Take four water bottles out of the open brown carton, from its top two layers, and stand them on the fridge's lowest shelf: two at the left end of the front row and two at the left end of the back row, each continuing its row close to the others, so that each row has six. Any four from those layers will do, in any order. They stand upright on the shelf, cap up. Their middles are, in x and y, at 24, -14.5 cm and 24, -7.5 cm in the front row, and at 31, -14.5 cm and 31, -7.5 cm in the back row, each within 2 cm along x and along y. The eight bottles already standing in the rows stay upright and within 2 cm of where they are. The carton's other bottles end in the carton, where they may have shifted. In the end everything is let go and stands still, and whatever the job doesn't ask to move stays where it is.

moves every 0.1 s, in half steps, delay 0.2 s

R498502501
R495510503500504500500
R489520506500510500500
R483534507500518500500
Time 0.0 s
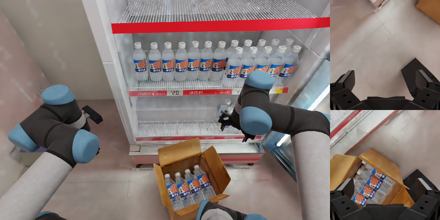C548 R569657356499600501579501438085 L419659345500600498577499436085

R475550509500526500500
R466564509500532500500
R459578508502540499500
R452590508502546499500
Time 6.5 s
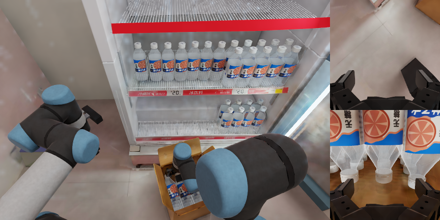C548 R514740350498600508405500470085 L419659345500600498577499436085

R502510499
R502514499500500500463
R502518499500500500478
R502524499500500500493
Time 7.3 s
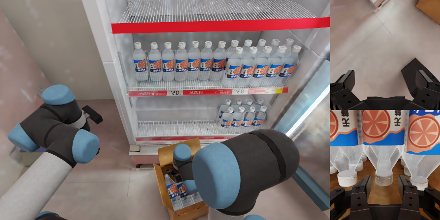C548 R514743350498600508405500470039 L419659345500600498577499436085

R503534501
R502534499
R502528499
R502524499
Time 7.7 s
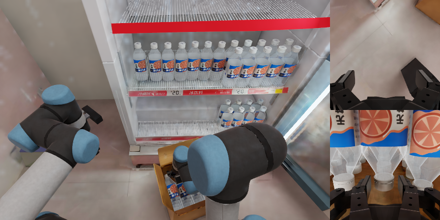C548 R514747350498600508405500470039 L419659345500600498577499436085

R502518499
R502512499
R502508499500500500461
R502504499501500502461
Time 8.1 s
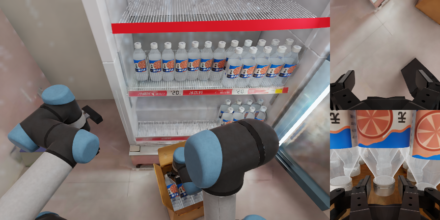C548 R514750351498600508405500469039 L419659345500600498577499436085

R502502499501500502461
hold
R502494499500500500470
R501488497500500500475
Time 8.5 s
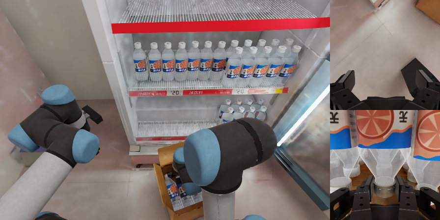C548 R514751351498600508405500469027 L419659345500600498577499436085

R501476497503500501476
R499464498503500501476
R500468500
R500462500505500502490
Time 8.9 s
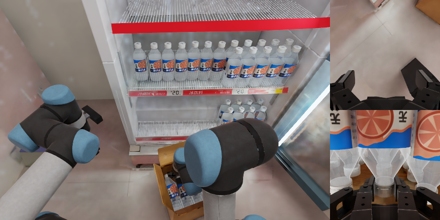C548 R514750350497600509405500469024 L419659345500600498577499436085

R500460500
R500466500
R500462500505500502490
R500460500
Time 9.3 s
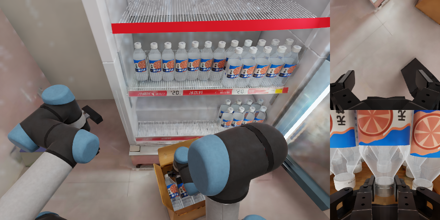C548 R514746350497599510405500469024 L419659345500600498577499436085

R500466500
R500462500505500502490
R500460500
R500466500
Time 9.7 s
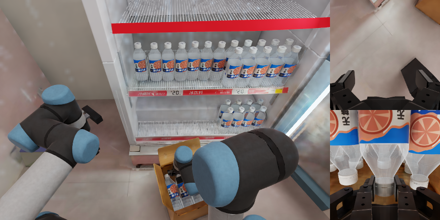C548 R514742350496599512405500469024 L419659345500600498577499436085

R500462500505500502490
R500460500
R500466500
R500462500505500502490
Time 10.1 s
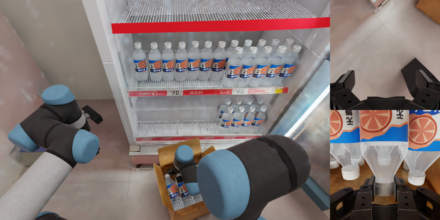C548 R514738350496599514405500469024 L419659345500600498577499436085

R500460500
R500466500
R500462500505500502490
R500460500
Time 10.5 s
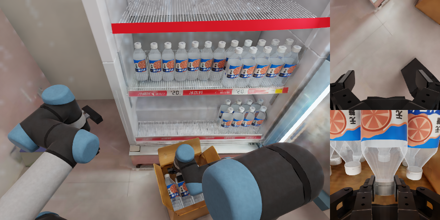C548 R514734350495599516405500469024 L419659345500600498577499436085

R500466500
R500462500505500502490
R498458501
R498466501
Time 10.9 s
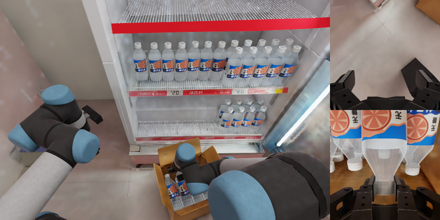C548 R514730350495598517405500469024 L419659345500600498577499436085

R498462501505500502490
R499458503505500502490
R499464503
R499472503
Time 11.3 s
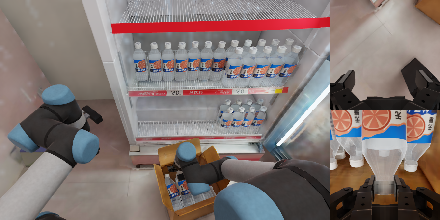C548 R514726350494598519405500469024 L419659345500600498577499436085

R499480503
R499486503
R497490504
R497492504
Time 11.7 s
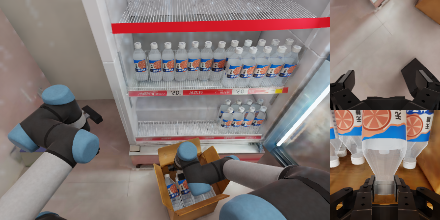C548 R514723350494598520405500469024 L419659345500600498577499436085

R499496503
hold
hold
hold
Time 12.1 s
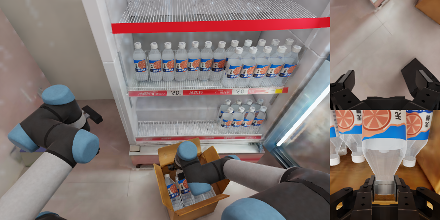C548 R514722351493598520405500469024 L419659345500600498577499436085

hold
R496486509508502498490
R484440529529504498490
R465366553558508498490
R445276568591514506490
R452298555581514507490
R443234542597520521490
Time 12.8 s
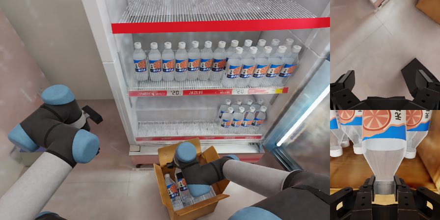C548 R512716354495595531404504471024 L419659345500600498577499436085

R458292523574516519490
R459238499586520533490
R471298493564516527490
R478258471572518541490
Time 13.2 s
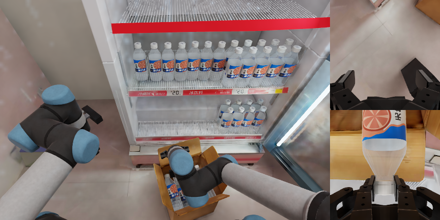C548 R506688360494577563402509480024 L419659345500600498577499436085

R489252454571520548490
R496278450561516547490
R501336459544512535490
R503396471528508523490
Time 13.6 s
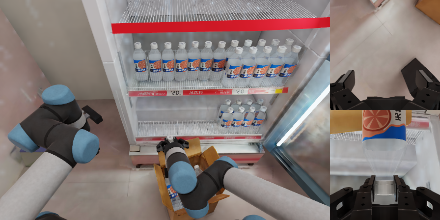C548 R503661358490554584401499489024 L419659345500600498577499436085

R502444483516504512490
R501472493508502507490
R500486496
R499492498
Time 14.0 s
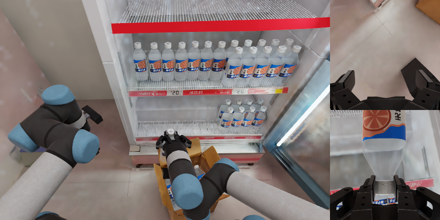C548 R503645354488540591401488492024 L419659345500600498577499436085

R500494500
hold
hold
hold
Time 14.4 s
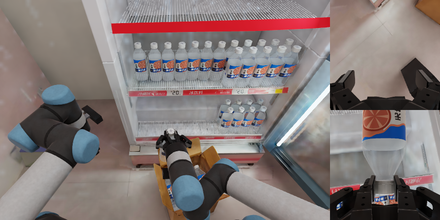C548 R503644353488538592401487492024 L419659345500600498577499436085

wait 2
R504504512499504498490
R511506542499512498490
R526510586496526497490
R546520641495542496490
R573532692495558496490
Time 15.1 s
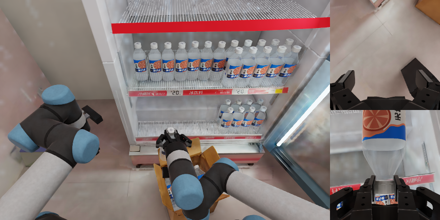C548 R503644355489538592401487493024 L419659345500600498577499436085

R604550737496574493490
R590546694496560493490
R619564713498568492490
R650584726497574490490
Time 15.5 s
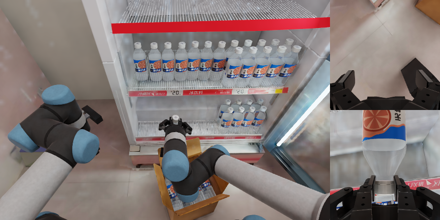C548 R510646375509540591402489515024 L419659345500600498577499436085

R627572679498560492490
R661596691498568492490
R689616689497572490490
R656598648498558492490
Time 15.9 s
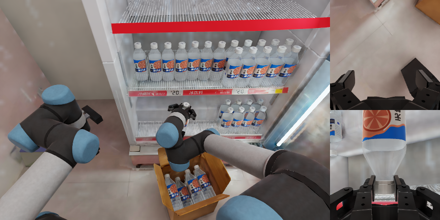C548 R525654401536540585409492542024 L419659345500600498577499436085

R680616646499562489490
R691624632499562489490
R652600598500548491490
R657606586500548491490
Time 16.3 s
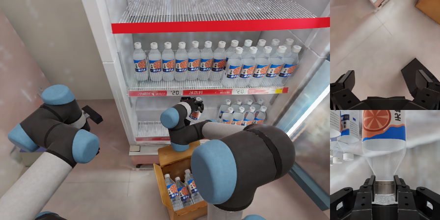C548 R545666421558539572423496564024 L419659345500600498577499436085

R641598568498542492490
R618582551499534494490
R583560533497524495490
R551538518498516496490
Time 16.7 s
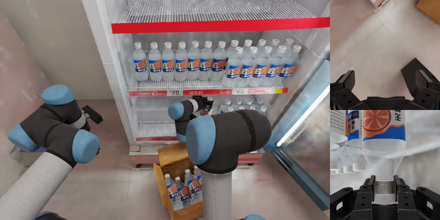C548 R564678432572536559438498578024 L419659345500600498577499436085

R527524508499508498490
R514514504
R507510501
R504508500
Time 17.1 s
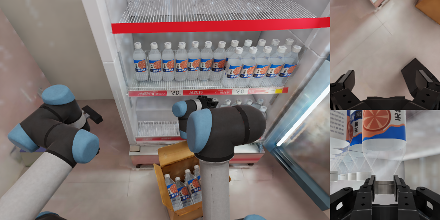C548 R572683435577535553444499583024 L419659345500600498577499436085

R502506499
R502504499
hold
hold
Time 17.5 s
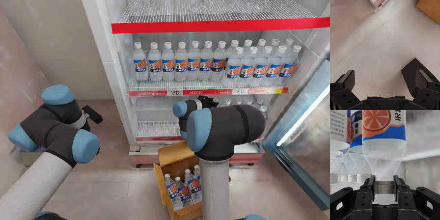C548 R572684436578535552444499583024 L419659345500600498577499436085

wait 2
R503502501
R506506503
R507508505
R510510506
R507512505
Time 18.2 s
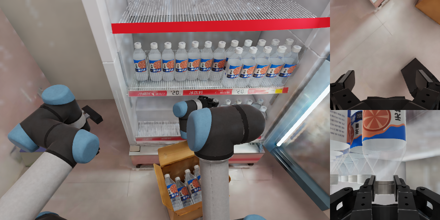C548 R573685436578535552445499583024 L419659345500600498577499436085

R505512504
R502510504
R500508504
R499506503
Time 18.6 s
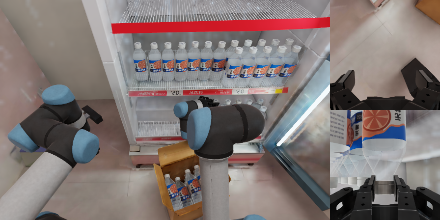C548 R574686436578535552445500583024 L419659345500600498577499436085

R499504503
R499502503500500500516
R499502503500500500516
R499500503500500500516
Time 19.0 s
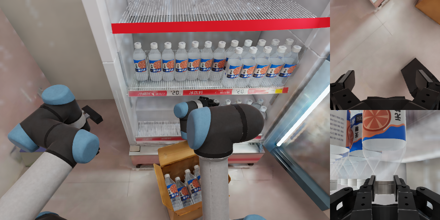C548 R574687436578535552445500583024 L419659345500600498577499436085

R498500501500500500516
R493492495500500500516
R485484490
R484480488
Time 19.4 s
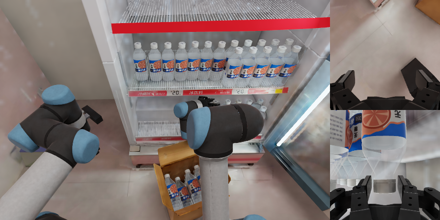C548 R574687437578535552445499583039 L419659345500600498577499436085

R478474484
R476470481
R473466478
R476472481
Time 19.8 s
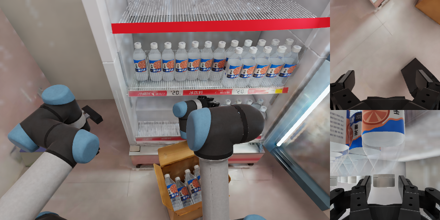C548 R572685436578535552445499583040 L419659345500600498577499436085

R483480484
R489488488
R494492492
R496496493
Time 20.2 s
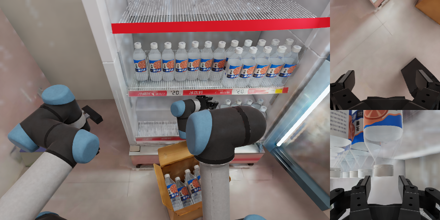C548 R570681434578535552445499583040 L419659345500600498577499436085

R497498495
R497498495
R498500496
hold
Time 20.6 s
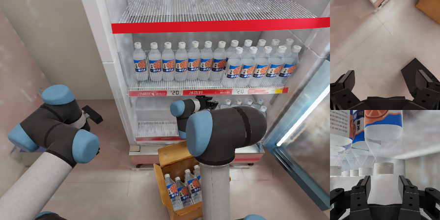C548 R569681434578535552445499583040 L419659345500600498577499436085

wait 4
R485500490496496500500
R448500453481484499500
R397504396463468495500
R348514325442450488500
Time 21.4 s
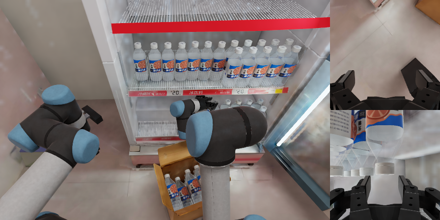C548 R569681433578535552444500583040 L419659345500600498577499436085

R368514342449454489500
R355528285435444485500
R362548234425434479500
R395544275439446483500
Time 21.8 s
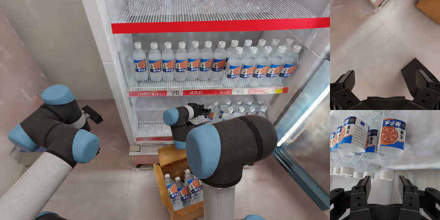C548 R554681417570543557432517572040 L419659345500600498577499436085

R409562236432440479500
R443550304450456483500
R457562280448452480500
R474566282450454479500
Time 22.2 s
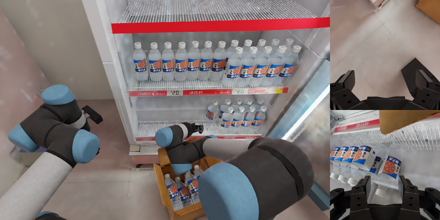C548 R540686389560554559420539546040 L419659345500600498577499436085

R487560310457460482500
R495546360468470487500
R499530412480482492500
R500518453488490495500
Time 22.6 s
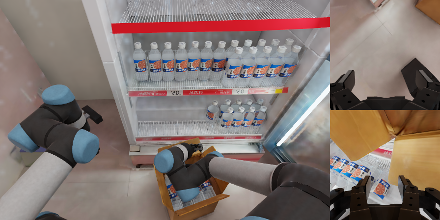C548 R536693364554561558417552521040 L419659345500600498577499436085

R499510478495494498500
R499506489
R500504496
hold
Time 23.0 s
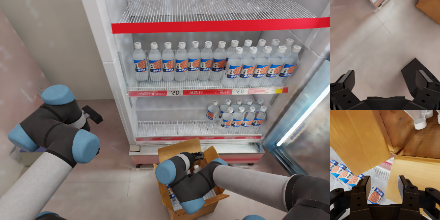C548 R536696356552564557418555513040 L419659345500600498577499436085

hold
hold
hold
hold
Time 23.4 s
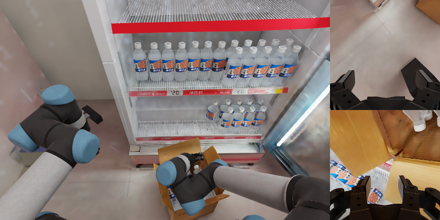C548 R536697355551564557418555512040 L419659345500600498577499436085

R496520505494500501500
R485576506477492503500
R470650507455484508500
R456718503434474517500
R448760492422466524500
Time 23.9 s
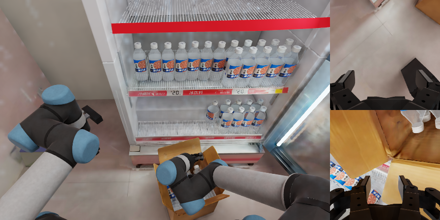C548 R535700355550566556417555509040 L419659345500600498577499436085

R459710490436472521500
R460696480442474522500
R468652478456480519500
R477608483469486514500
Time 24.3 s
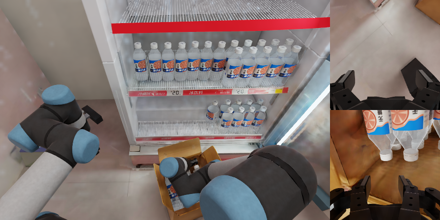C548 R529726355539583540413548485040 L419659345500600498577499436085

R485568490481490510500
R493536495489494506500
R497518499495498503500
R500510500
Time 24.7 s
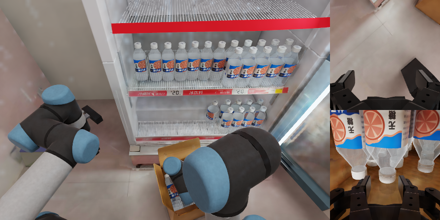C548 R526741353531591529412539472040 L419659345500600498577499436085

R500506500
hold
hold
hold
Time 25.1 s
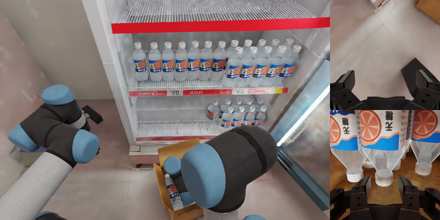C548 R526742353530591528412537471040 L419659345500600498577499436085

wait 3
R505508502
R510518506
R512530510
R515538510
R513534507
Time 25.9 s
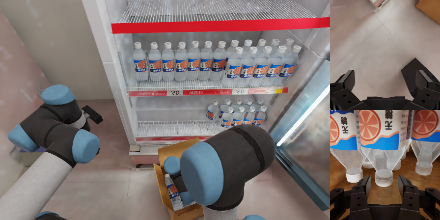C548 R526743353530591528412537471040 L419659345500600498577499436085

R513532507
R510532506
R509526504
R508522502
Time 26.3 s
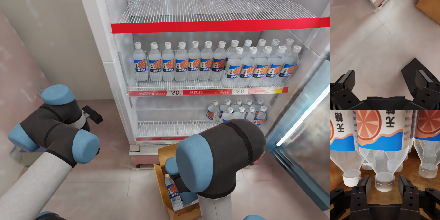C548 R528747355530591528412538472040 L419659345500600498577499436085

R505516502
R504512503
R503508501500498500460
R502504499500498500460
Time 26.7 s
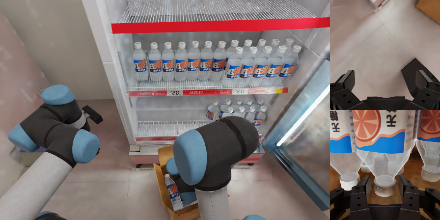C548 R529750355530591528412538471040 L419659345500600498577499436085

R500502500500500500460
hold
R499494498499500503469
R499488498498500505476
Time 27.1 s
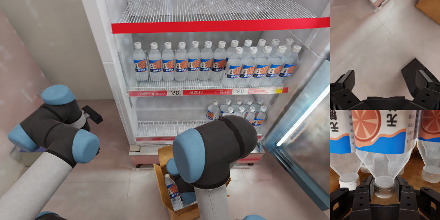C548 R529751356530591528412538471028 L419659345500600498577499436085

R498476496498500510476
R496466497498498513476
R498470496497498511490
R496464497498498513490
